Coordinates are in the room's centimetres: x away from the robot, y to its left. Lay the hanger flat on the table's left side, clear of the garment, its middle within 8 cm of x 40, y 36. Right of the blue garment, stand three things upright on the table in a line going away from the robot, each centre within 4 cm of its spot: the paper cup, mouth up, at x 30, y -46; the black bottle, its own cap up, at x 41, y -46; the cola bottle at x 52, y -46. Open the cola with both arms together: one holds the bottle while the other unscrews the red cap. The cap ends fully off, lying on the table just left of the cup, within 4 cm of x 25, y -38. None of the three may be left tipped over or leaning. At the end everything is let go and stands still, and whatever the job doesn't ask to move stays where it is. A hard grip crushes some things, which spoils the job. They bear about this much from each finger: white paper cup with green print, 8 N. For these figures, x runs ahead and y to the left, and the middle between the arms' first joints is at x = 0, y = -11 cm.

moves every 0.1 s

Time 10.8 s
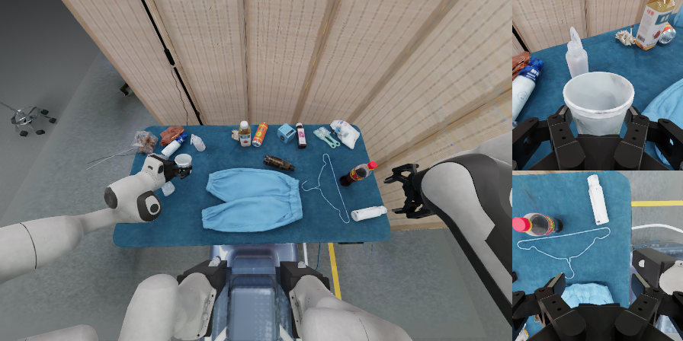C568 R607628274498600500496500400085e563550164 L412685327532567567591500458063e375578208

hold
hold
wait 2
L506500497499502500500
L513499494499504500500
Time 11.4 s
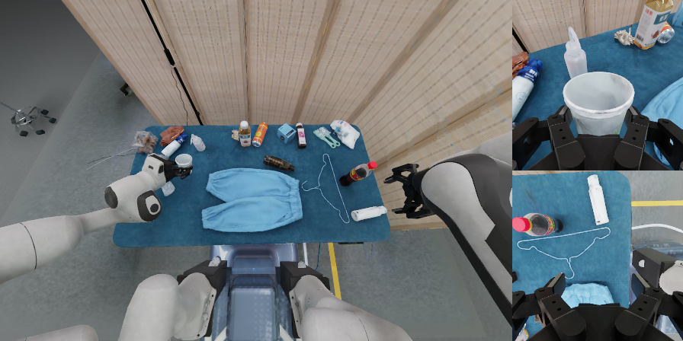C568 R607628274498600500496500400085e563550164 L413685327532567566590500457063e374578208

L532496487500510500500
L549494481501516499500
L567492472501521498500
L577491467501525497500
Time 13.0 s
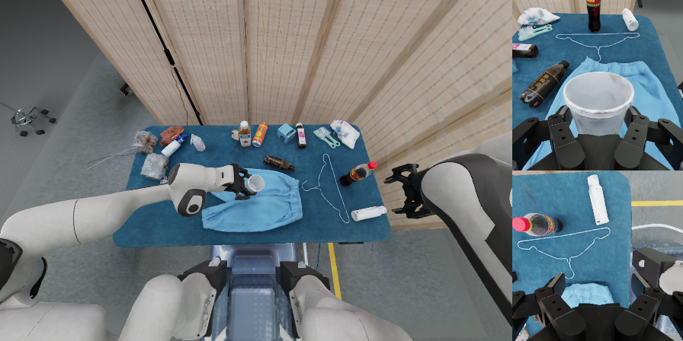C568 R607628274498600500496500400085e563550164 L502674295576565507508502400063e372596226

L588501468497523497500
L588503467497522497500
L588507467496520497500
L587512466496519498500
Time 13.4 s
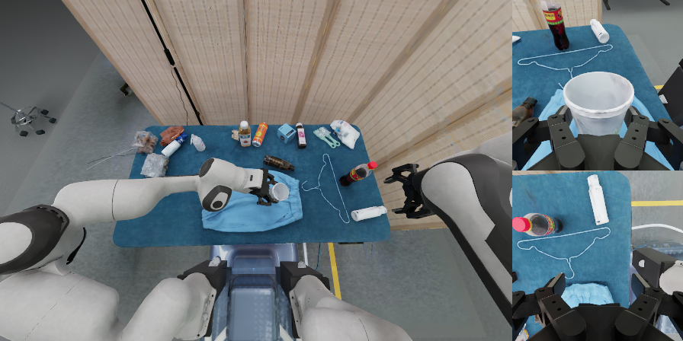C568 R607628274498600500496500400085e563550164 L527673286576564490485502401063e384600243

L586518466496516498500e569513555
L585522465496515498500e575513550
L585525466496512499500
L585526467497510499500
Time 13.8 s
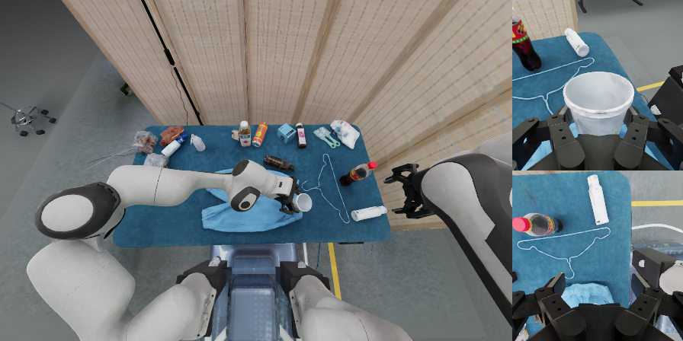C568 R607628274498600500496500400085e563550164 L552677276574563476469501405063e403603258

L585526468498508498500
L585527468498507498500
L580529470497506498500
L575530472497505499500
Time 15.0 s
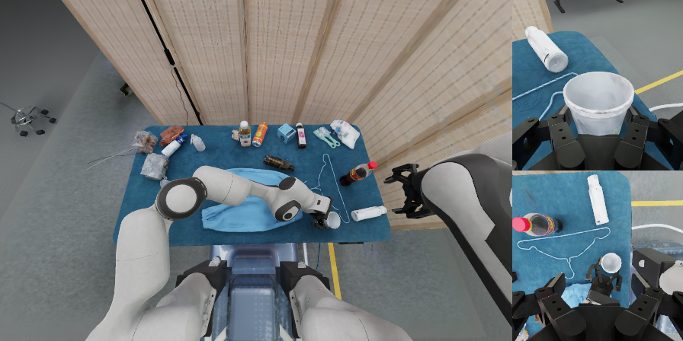C568 R607628274498600500496500400085e563550164 L588702262570563465456499410063e443620268

L499513501
L496511501
L495509500
L494508499
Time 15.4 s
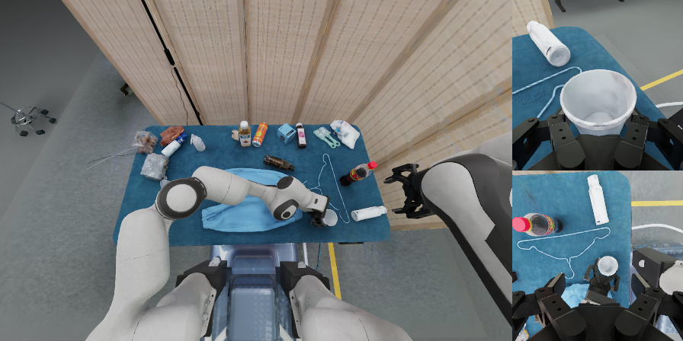C568 R607628274498600500496500400085e563550164 L587704264570563466456500410063e442622269

L496507497
L498506494
L500505491
L500504490
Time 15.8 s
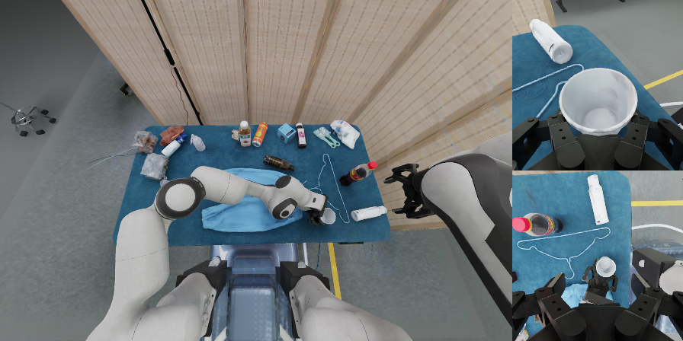C568 R607628274498600500496500400085e563550164 L586705265570562466457500410063e441622269

L501504490498499499522
L501503491499499499522
L501502494499499499519
L501502496500500500510
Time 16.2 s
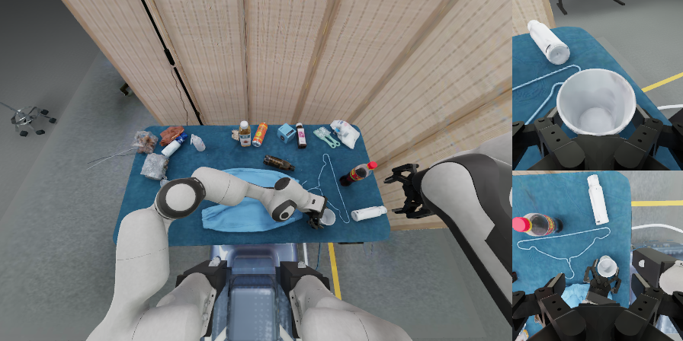C568 R607628274498600500496500400085e563550164 L586705263571561466457499410084e441623269

L501502498
hold
hold
hold
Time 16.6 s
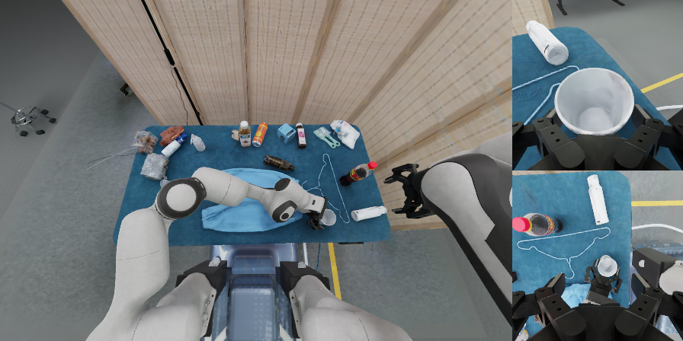C568 R607628274498600500496500400085e563550164 L586706263571561465457499410085e441623269

hold
L500501501
L500501502
L500501502
L497500503
L494499505
L491498506
L490496507
L491494506
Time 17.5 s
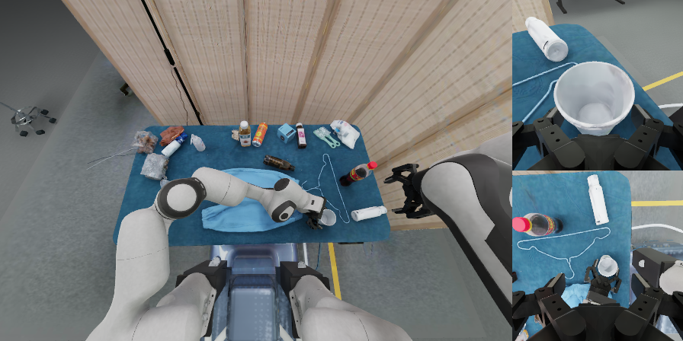C568 R607628274498600500496500400085e563550164 L585707264571561466457499410085e441623269

L492493505
L493493503
L493493502
L494493501
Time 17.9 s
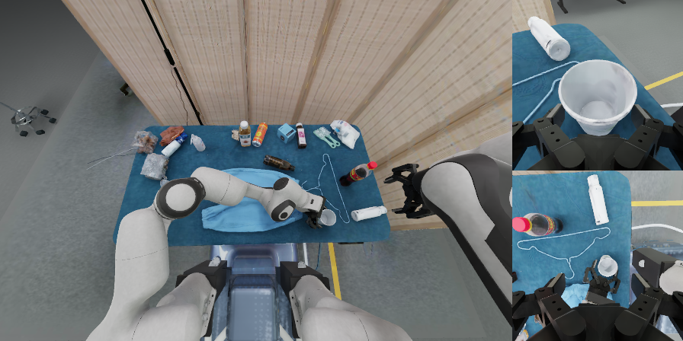C568 R607628274498600500496500400085e563550164 L585707265571562466458500409085e440622269

L494494501
L495494499
L497495498
L499497497
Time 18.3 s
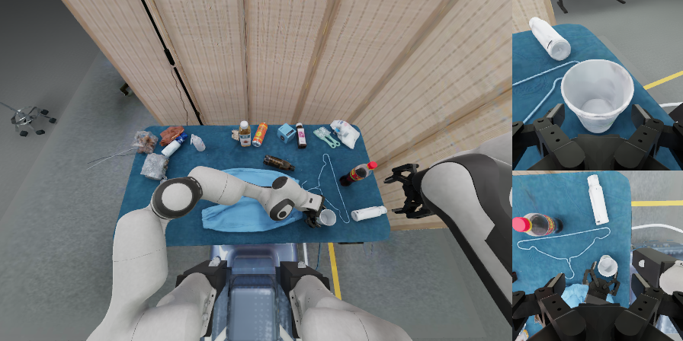C568 R607628274498600500496500400085e563550164 L583705265571562466457500410085e438621269

L500499498
hold
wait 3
L495498504
L489495506
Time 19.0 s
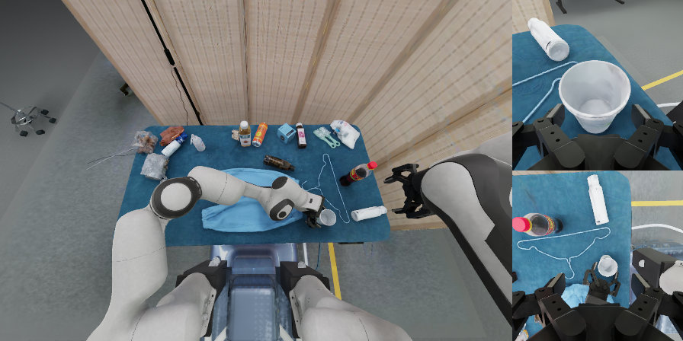C568 R607628274498600500496500400085e563550164 L583705265571562466457499410085e437621269

L478489512
L468484515
L464477525502495505460
L464472534504491510460
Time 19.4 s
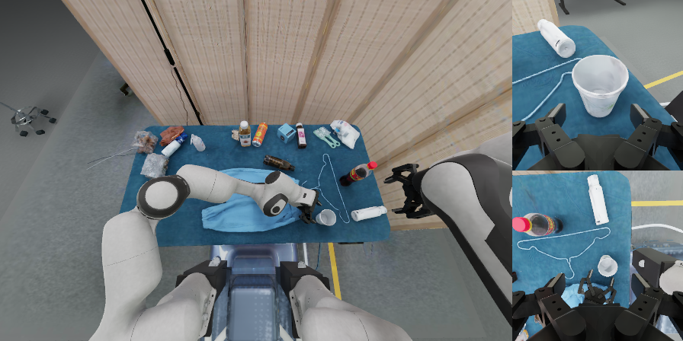C568 R607628274498600500496500400085e563550164 L575700271572562467459499409078e431617268

L480473540507483520460
L495475544509476528460
L509480548510471535467
L520480554512469537476e602403439
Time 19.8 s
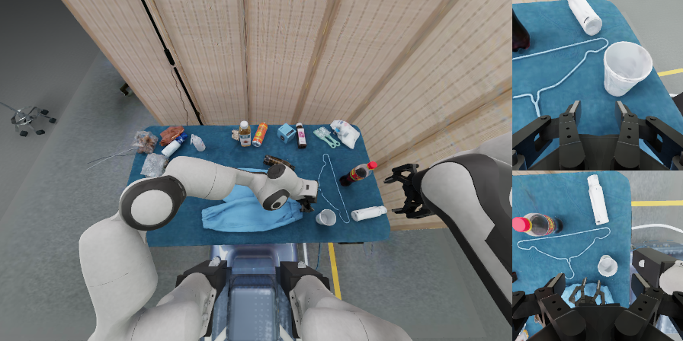C568 R607628274498600500496500400085e563550164 L570698282559579482479493403040e439598262

L528483565511468537485
L532485573510468536495
L530503566507472528500
L528526556504477520500
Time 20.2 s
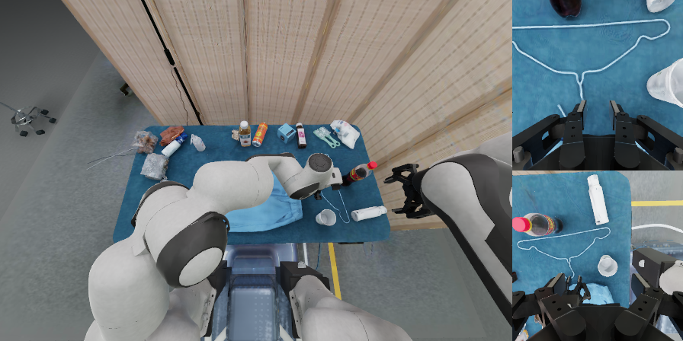C568 R607628274498600500496500400085e563550164 L575694299527596501508499400030e464584249

L521541538501485511500
L517547525500490504500
L516536516500494500500
L515521512501496499500
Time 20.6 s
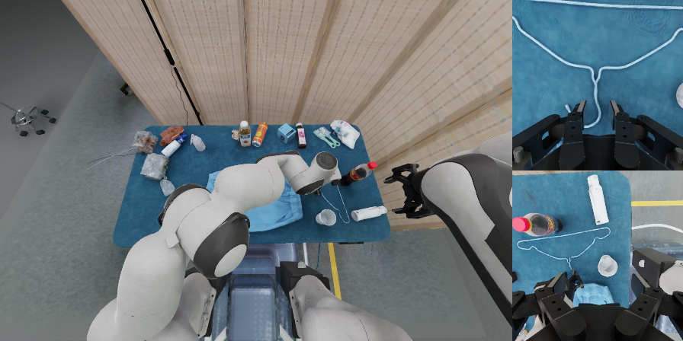C568 R607628274498600500496500400085e563550164 L575706304519598500516497401030e472592250

L516506510503497499500
L517498509504498498500
L516496508504498499500
L515497507504498499500
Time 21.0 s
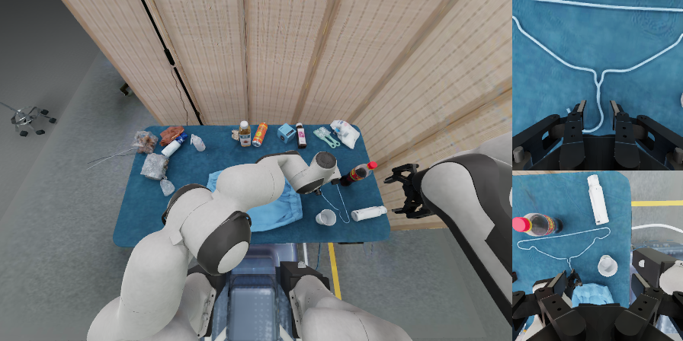C568 R607628274498600500496500400085e563550164 L577706305520598501517498402030e473594251

L512499505503498499500
L508502503
L504503503
L501503503
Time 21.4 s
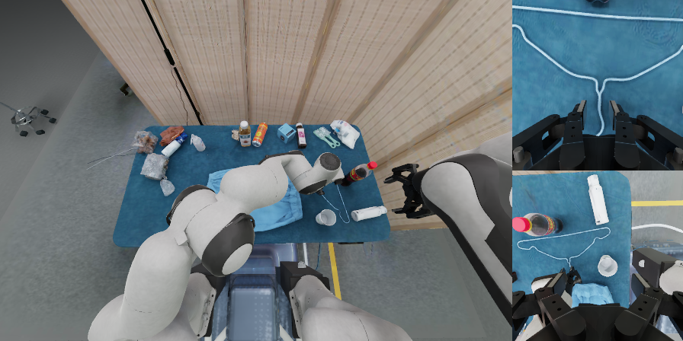C568 R607628274498600500496500400085e563550164 L580706306520598503519500402030e475595250

L500502502
L500500501
hold
L500498499
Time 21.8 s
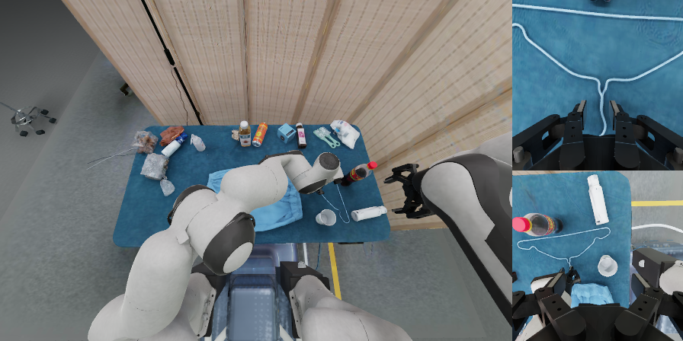C568 R607628274498600500496500400085e563550164 L580707307521598504519500402030e475596251

L500498499
L499498499
L499499499
L499499498
L499499498
L499499498
L499499498
L498499498
L498499498
L498499498
L498499499
L498501498
L498503498
L498506497500501500500
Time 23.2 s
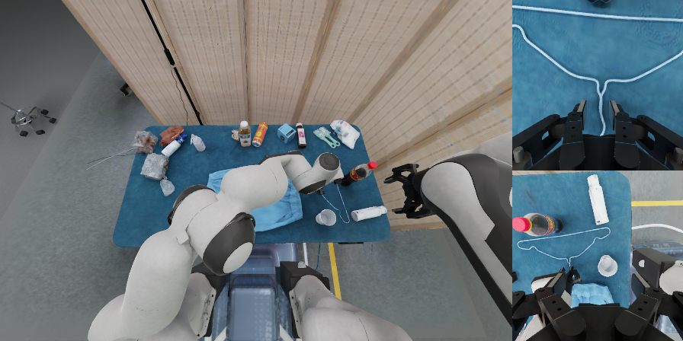C568 R607628274498600500496500400085e563550164 L580707306521598504519500402030e475596251

L498508497
L498508498
L498510499
L498511500
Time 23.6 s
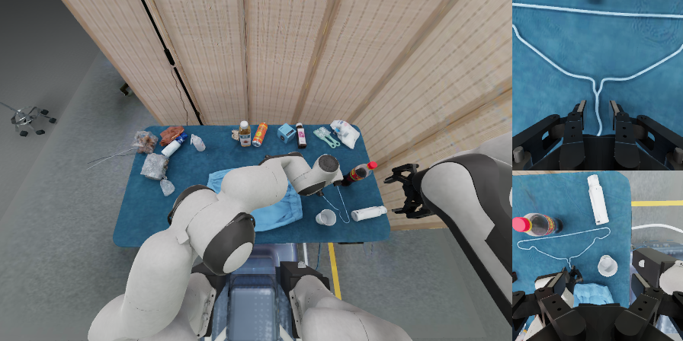C568 R607628274498600500496500400085e563550164 L580709305521598503518499402030e475596251

L499511501
L499513503
L500514503
L500514504
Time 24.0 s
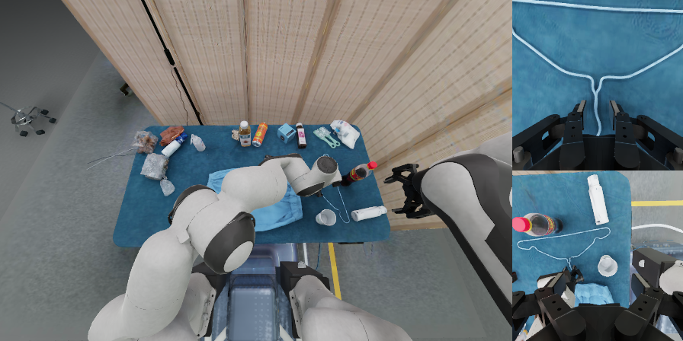C568 R607628274498600500496500400085e563550164 L579711304521598503518499402030e475597251

L501514504
L501514504
L502513504
L502514504
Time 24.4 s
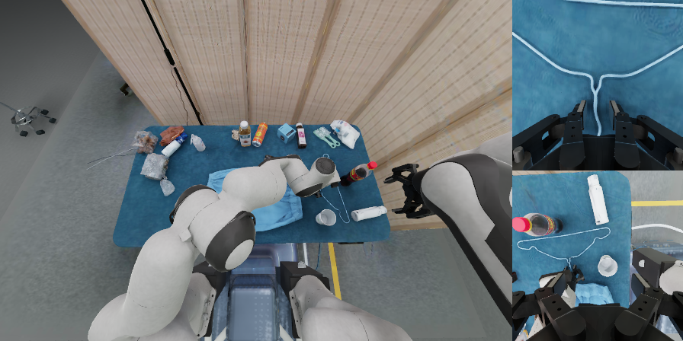C568 R607628274498600500496500400085e563550164 L579713304521598503518499402030e475598252

L502514504
L500500500500500500500
hold
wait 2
L500500500500500500470
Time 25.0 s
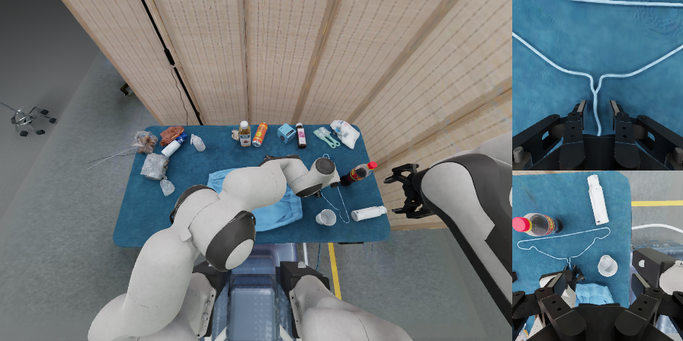C568 R607628274498600500496500400085e563550164 L579713304521598503518499402028e475598252

L500499500500500500470
L500500500500500500473
L499500500500500500482
L499500499500500500492
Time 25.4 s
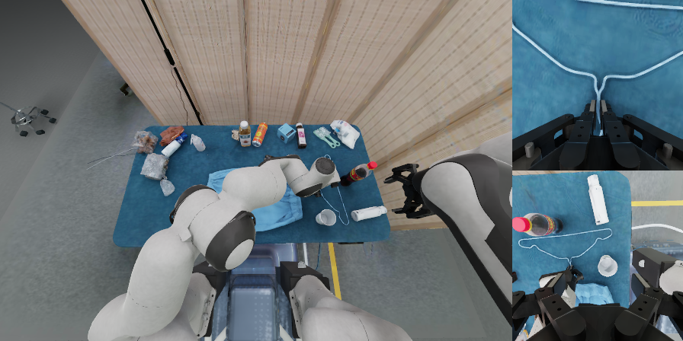C568 R607628274498600500496500400085e563550164 L579713304521598503518499402006e475598252

L499500500500500500494
L499496500500500500494
L499491500500500500494
L497475499
L495460498
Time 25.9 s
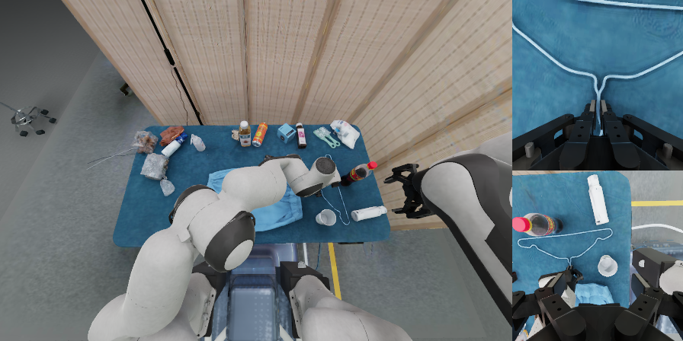C568 R607628274498600500496500400085e563550164 L579711304522597503517499402006e474596251

L488443497
L481433495
L475432493
L471434491498500503495
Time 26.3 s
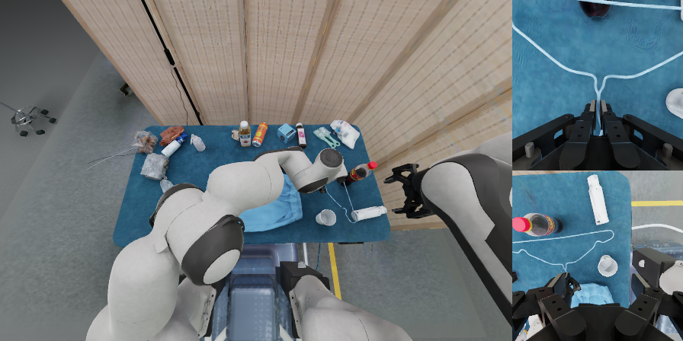C568 R607628274498600500496500400085e563550164 L577693305523597505518501402006e469586248

L474450490498500503495
L479464490498501502495
L486481490497502502495
L491492491497502501495
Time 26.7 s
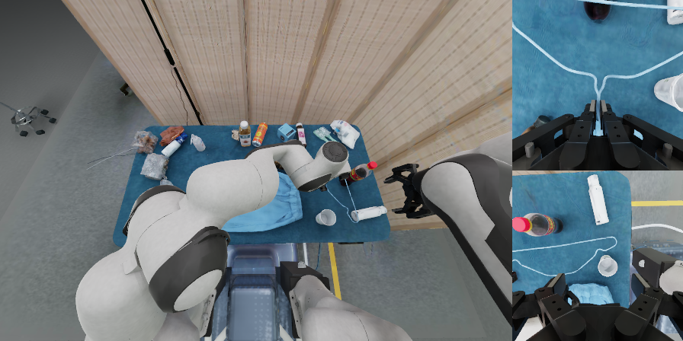C568 R607628274498600500496500400085e563550164 L572682304521597506519502402006e465578244

L494498493497502501495
L496499495497502500495
L498497497497502500495
L498496498497501500495
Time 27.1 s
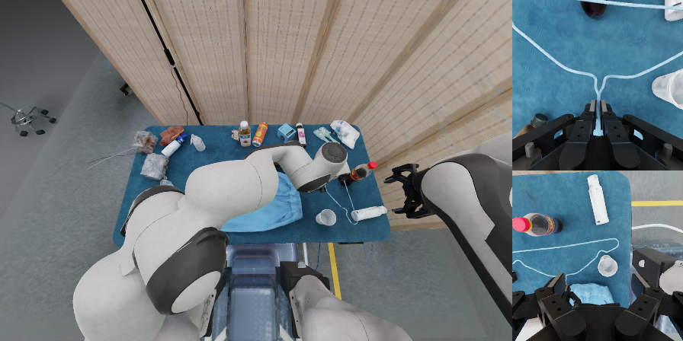C568 R607628274498600500496500400085e563550164 L572682302521598504518500402006e464577244

L499495499
L499496499
L500497500
hold
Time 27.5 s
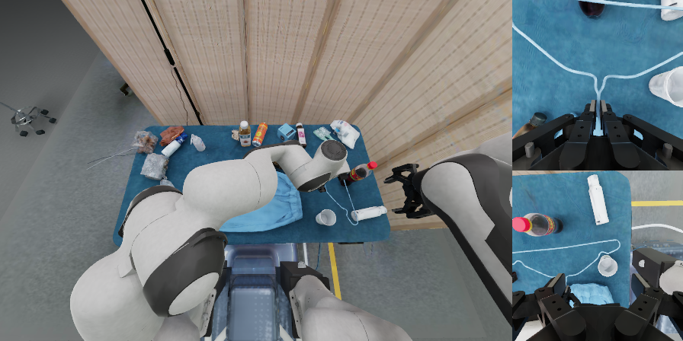C568 R607628274498600500496500400085e563550164 L571681302521598503518499402006e464577244

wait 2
L501501501
L502500501
L502500501
L502500501
L502501501
hold
L501501500
L501501500
L501501500
L501501500
L501501500
L501501500
L501501500
L492501501500502500495
L483500503500504500495
L458498505500509500495
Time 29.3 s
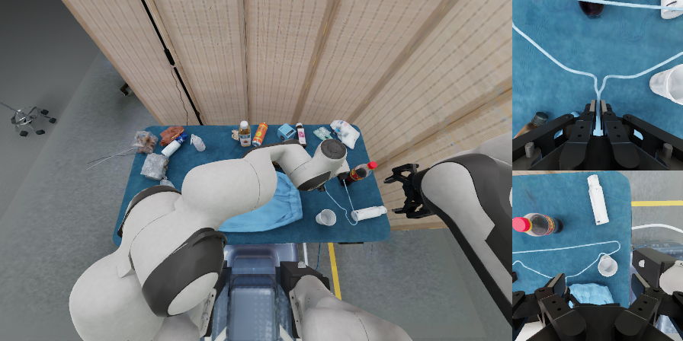C568 R607628274498600500496500400085e563550164 L570681303521598502516499401006e462576244

L435497506500513499495
L411496506501518500495
L396494505502521500495
L390494501504525500495
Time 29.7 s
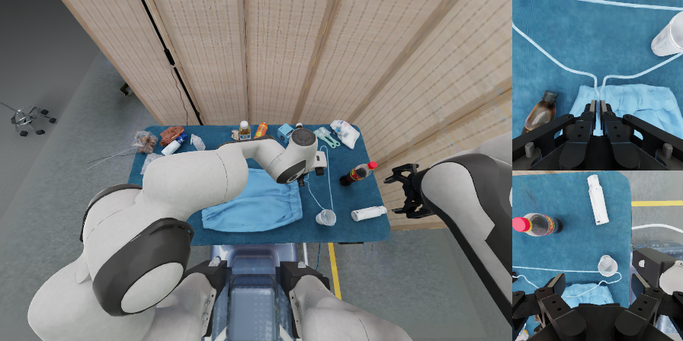C568 R607628274498600500496500400085e563550164 L548680307522597496497496400005e449571244

L389496496504528500495e448459462
L390499492504531500495e456463459
L392502490504534501495
R494505505500501502500 L392504489505536502495
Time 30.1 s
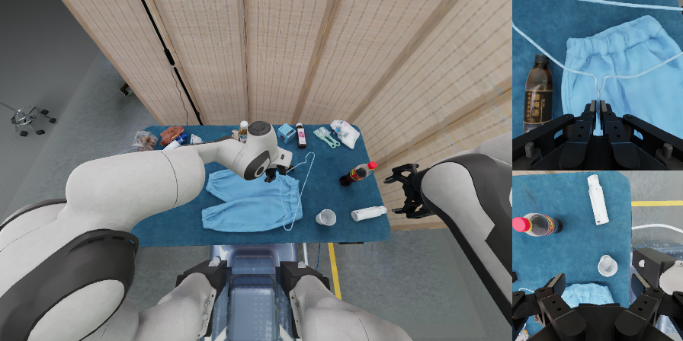C568 R607628274498600500496499400085e563550165 L518679309523597490465499406005e434564236

R489510511500502504500 L392505489504538502495
R474525525501504508500 L392506489503540503495
R461537538501506512500 L393506489503540503495
R451549547501508514500 L394507488502540503495e486483467
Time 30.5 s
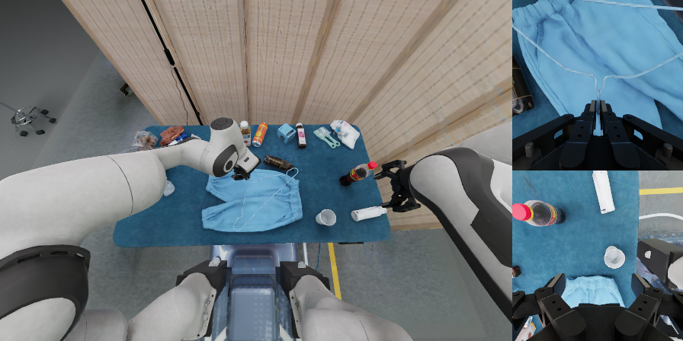C568 R600634281490600501493500400085e564549170 L487680308518597484431501428005e423559229

R447557551501508515500 L395507488502540503495
R445559552502509515500 L396508486502540503495
R446558552502509515500 L397508485502540503495
R446556552502509515500 L396510482502539504495
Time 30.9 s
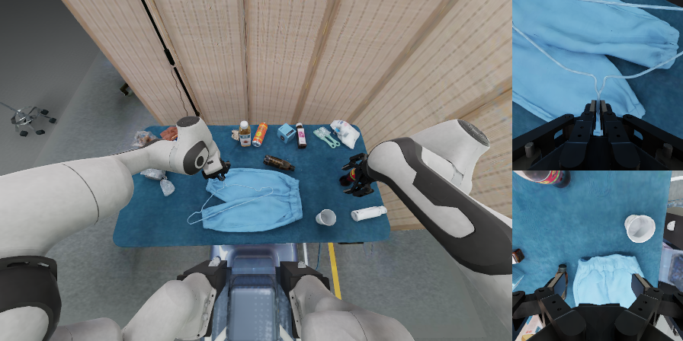C568 R583651296475597504485500401085e566548186 L457681307513597480408504461005e418557223

R447553553503509515500 L395512480502539505495
R447551555503508514500 L396513475502538505495e503489476
R448549558504507513500 L397514472501537505495e505489477
R448547560504506512500 L397515469501535506495
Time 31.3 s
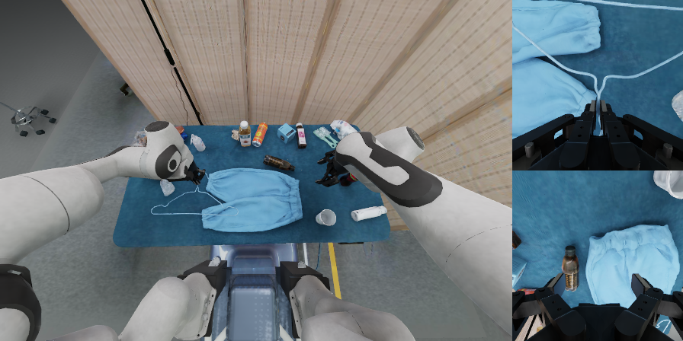C568 R565666310461592509475499403085e564550205 L428684302506597478400506497005e414556217

R448547562505505512500 L397516467502534506495
R448546564505505511500 L407526470502531505495
R448546565505505510500 L417536472502528505495
R454549560505504509500 L446552478502519504495
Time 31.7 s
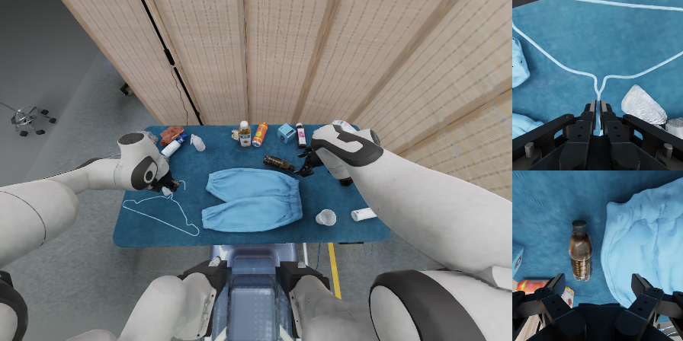C568 R547680326450586514469498405085e560556223 L399690294495597478404501527005e410556214

R460553555505503508500 L472565486502512502495
R475548540504502505500 L493564492501507500495
R489541528504501502500 L504558497501503499495
R498524519504501501500 L507544500
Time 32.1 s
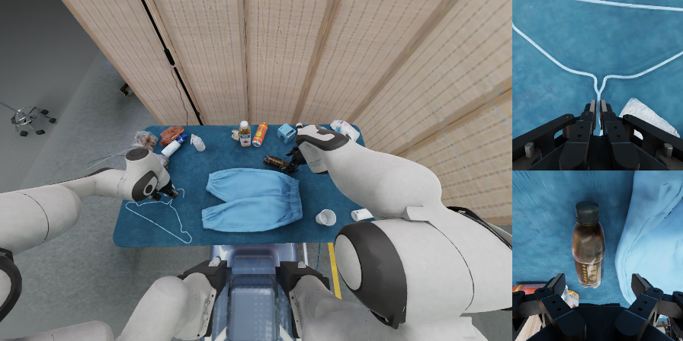C568 R538695335446583516467497406085e557566238 L395707290494597478406502535005e399563219

R503508514504501500500 L503532504
R503497511504500500500 L499519505503500502495
R503492509504500500500 L496511505503499502495
R503492508504500500500 L496506504503499502495
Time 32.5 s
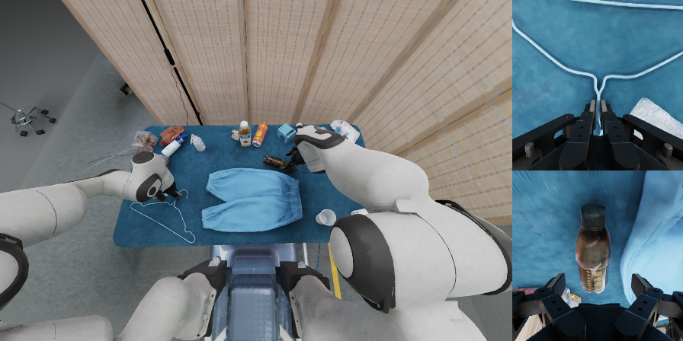C568 R538697337446583517467498406085e556568240 L396712290495597478406503535005e395567222

R503494506503500500500 L496504502502499503495
R502495504 L497504501502500503514
R501496502 L498505500502500503514
R500497500 L499504500502500502513
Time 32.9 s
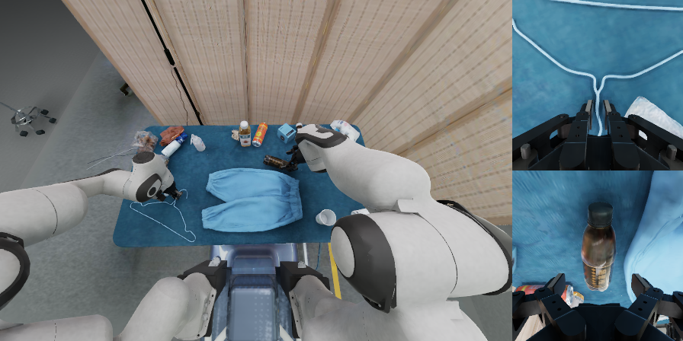C568 R538697338446582519467500406085e557568240 L395712291493598479406501535017e395567222

R499498499 L500503499501499501505
R499498499 L501502498
R500498498 L501501497
R500498498 L501500498
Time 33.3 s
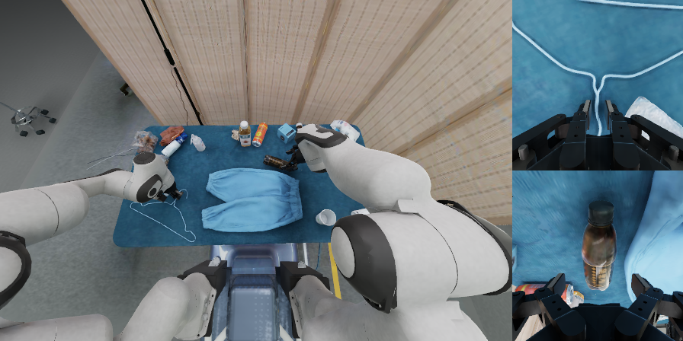C568 R538696339446582519467500406085e557568240 L395713291493598480406500534019e395567223

R500499498 L500500498
R500499498
R500500497
R500500497
R500501497
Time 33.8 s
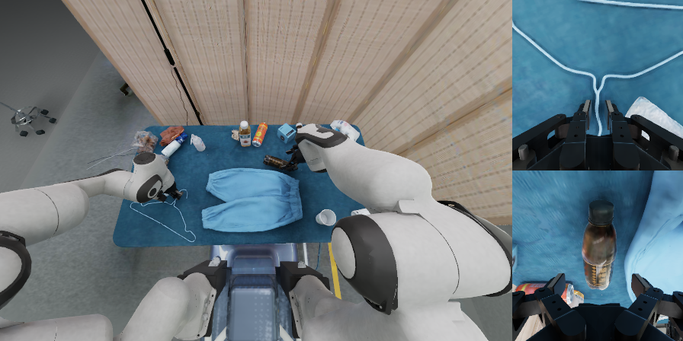C568 R538696338446582519467500406085e557567240 L395713291493598480406500534019e395567223

R500500498
hold
hold
hold
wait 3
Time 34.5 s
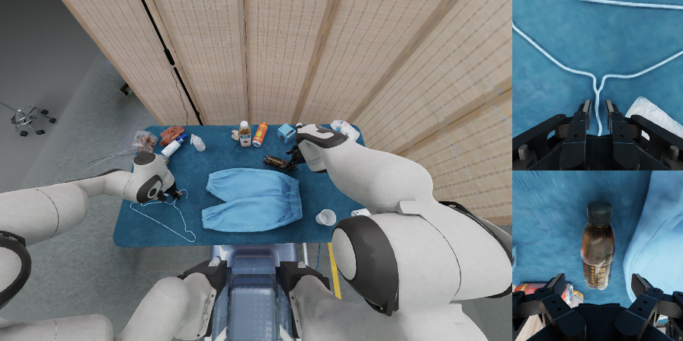C568 R538696338446582519467500406085e557567240 L395713291493598480406500534019e395567223

R498507501500500500487 L500490498
R495514503500500500487 L500481498
R490527506500500500490 L504460500499497500500
R486539509 L507440502497494501500
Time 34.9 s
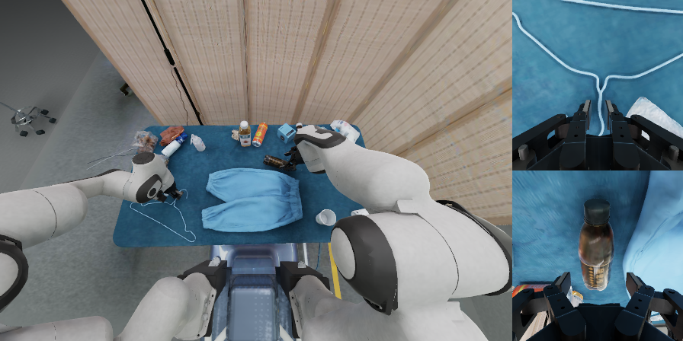C568 R536698338446582519466500406072e556568241 L396710291494598480405501532019e397565221

R487543510 L518431505491485503540
R489542512 L529430506486477504540
R493536514 L541439511482469503540
R496530515 L550449516480464502540
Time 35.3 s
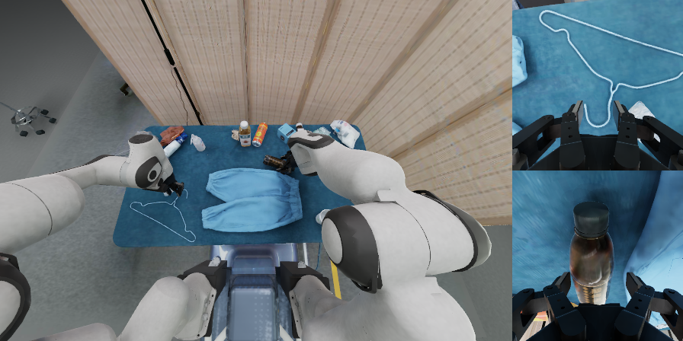C568 R533707337446582519466499406072e555573245 L404692291495594466400498508044e407559219

R497522513 L556458520479461498540
R498516511 L559463522479459494537
R499511511 L559467523479458490528
R499509511 L558469524479457487519
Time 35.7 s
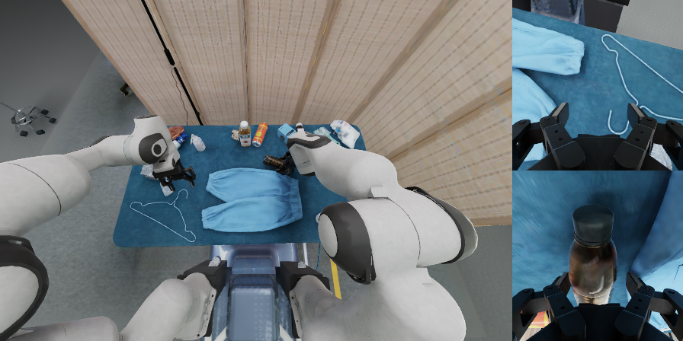C568 R533710338446582518466499406072e555575247 L419681295513586450405495468080e407561224

R500508510501500500460 L558469524479457484510
R500509510501500500460 L559467525480458483500e483522521
R500508508501500500460 L552469523484465483500e487516515
R500507506501500500460 L544471521487472485500
